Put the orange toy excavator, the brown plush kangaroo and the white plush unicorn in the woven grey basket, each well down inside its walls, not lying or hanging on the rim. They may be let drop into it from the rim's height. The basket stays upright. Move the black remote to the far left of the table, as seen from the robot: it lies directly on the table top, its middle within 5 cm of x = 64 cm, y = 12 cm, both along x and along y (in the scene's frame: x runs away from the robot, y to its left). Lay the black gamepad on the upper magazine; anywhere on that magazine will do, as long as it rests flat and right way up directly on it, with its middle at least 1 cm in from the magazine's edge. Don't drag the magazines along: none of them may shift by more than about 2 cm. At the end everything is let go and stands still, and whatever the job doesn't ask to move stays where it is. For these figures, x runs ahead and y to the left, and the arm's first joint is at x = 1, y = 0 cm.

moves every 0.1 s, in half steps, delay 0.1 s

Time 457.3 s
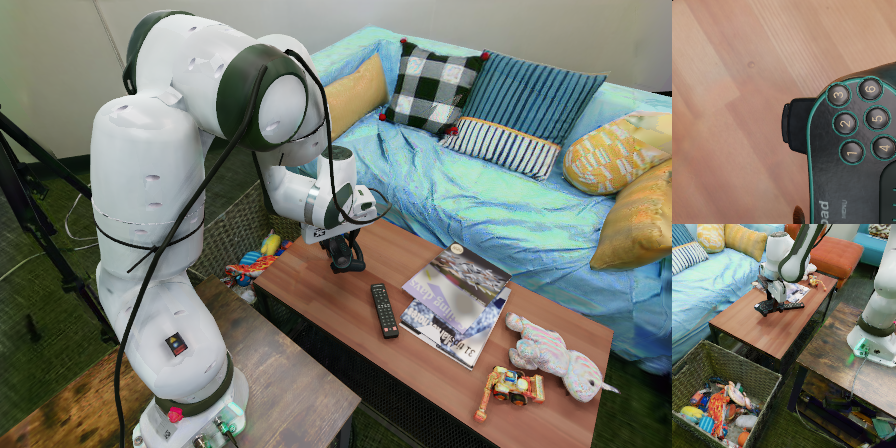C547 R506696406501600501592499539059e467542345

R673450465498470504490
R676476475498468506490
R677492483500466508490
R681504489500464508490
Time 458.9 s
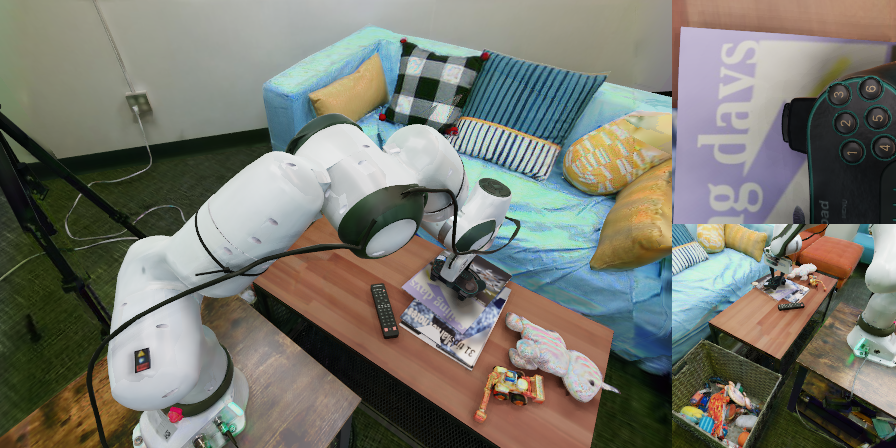C547 R585712393499600499569502572059e506575340

R518528507502494498490
R516512505
R514508503
R510508503
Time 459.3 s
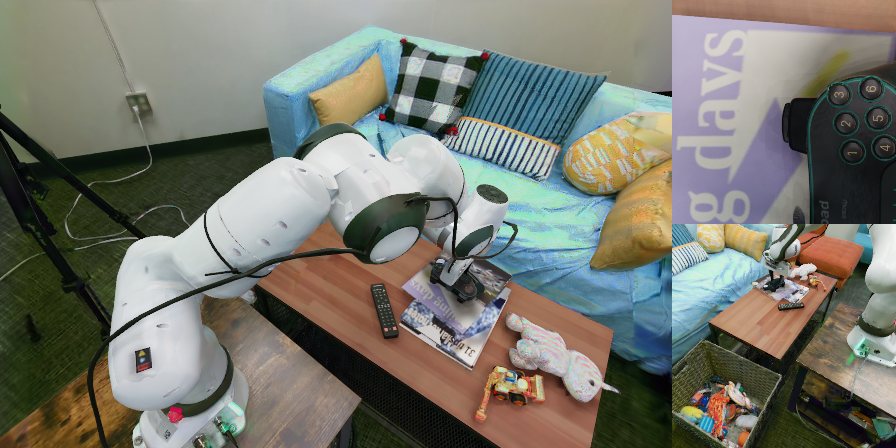C547 R586716394499600499569501573059e507578341

R510508501
R508508500
R508508500
R508508500
R506508500
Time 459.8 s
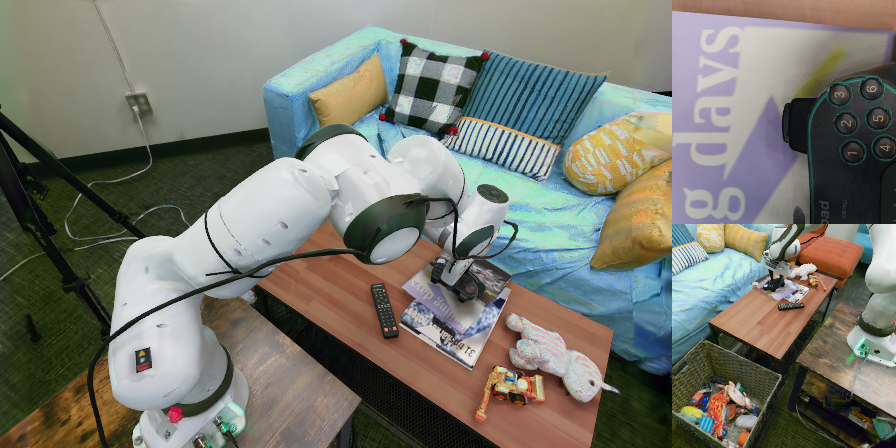C547 R587716394500600499568501573059e507579342

R502508498
R500508498
R500508498502500502520
R500508498502500502520
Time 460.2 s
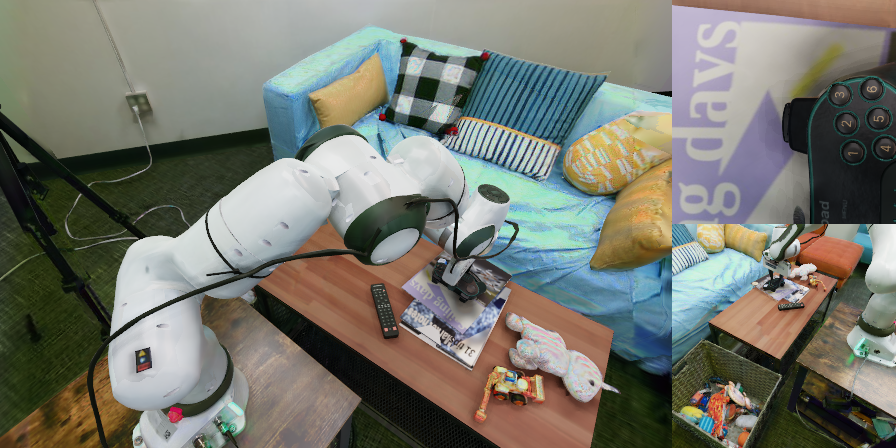C547 R587716394500600499567501574060e507579342

R498508498502502502516
hold
R500488504
R500482506
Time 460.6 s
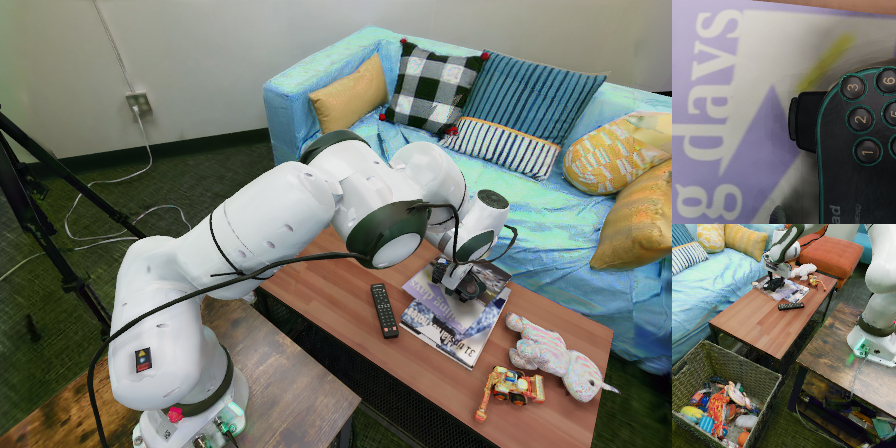C547 R587719394499600499567501574077e508581342

R498484504
R494486502
R490490499
R490490499
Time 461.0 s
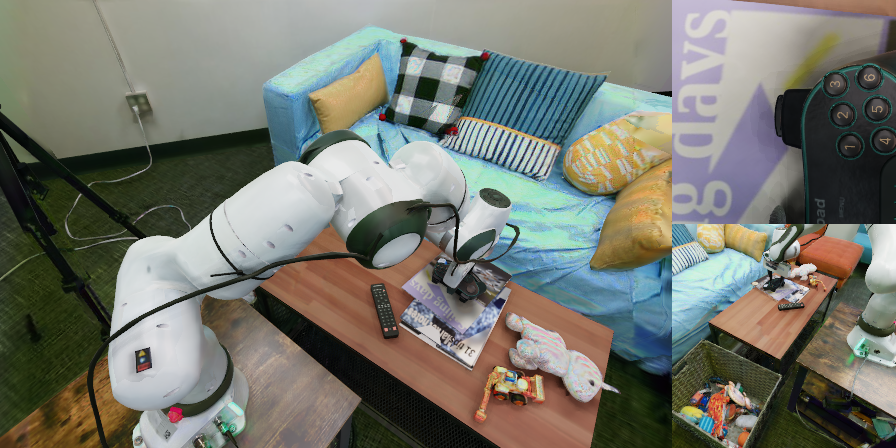C547 R588718394500600500568500573077e508581342

R490492497
R488496493
R488498493
R490498493
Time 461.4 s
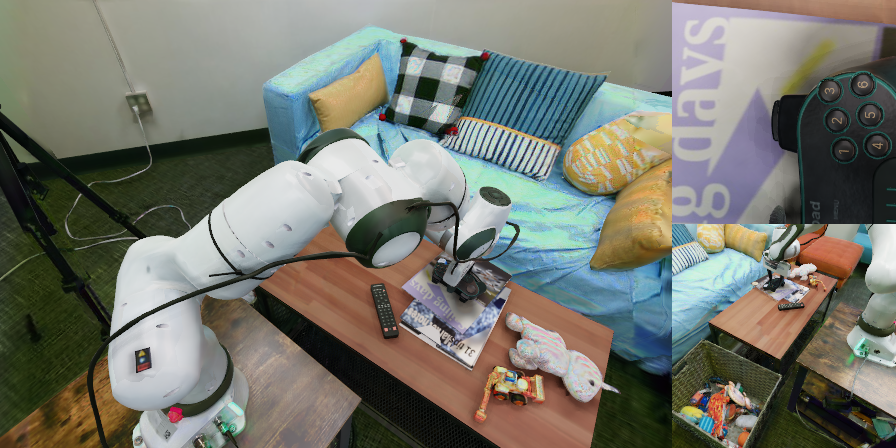C547 R588717395500600500568500573077e508580341

R494498496
hold
hold
hold
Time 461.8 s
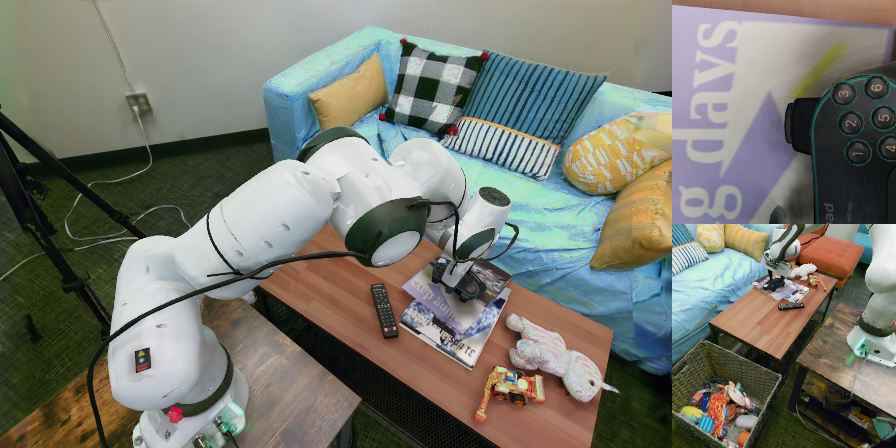C547 R587717394499600500568501573077e508579341

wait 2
R502484500
R502466500
R504430498
R504400496
R517384481
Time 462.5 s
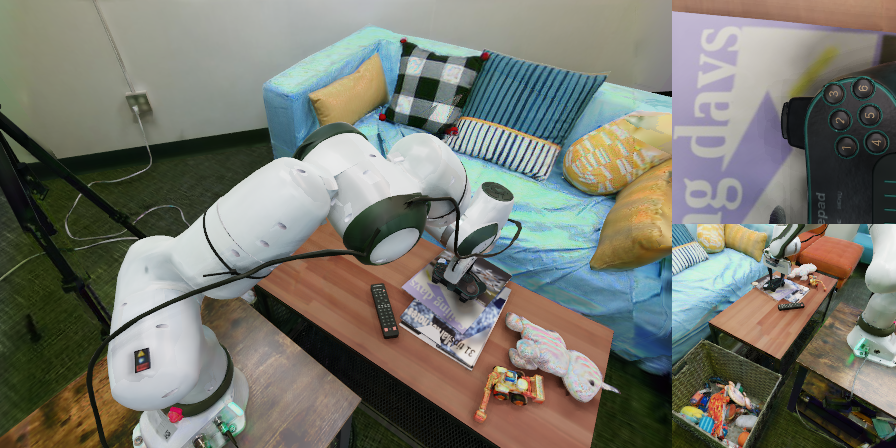C547 R588712394499600500568501573077e507577340

R528380464
R556402433
R578426409500498500500
R601464390
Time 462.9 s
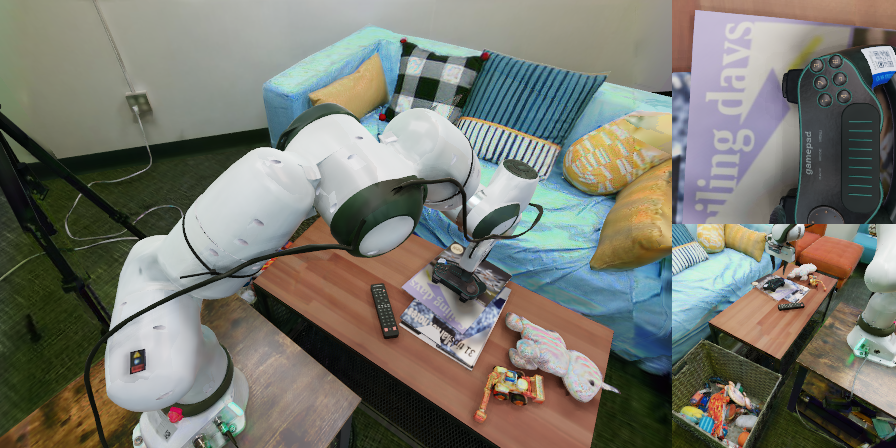C547 R593694389499600500568501574077e504569336

R619490385
R623512395502498498500
R624528407
R615538425
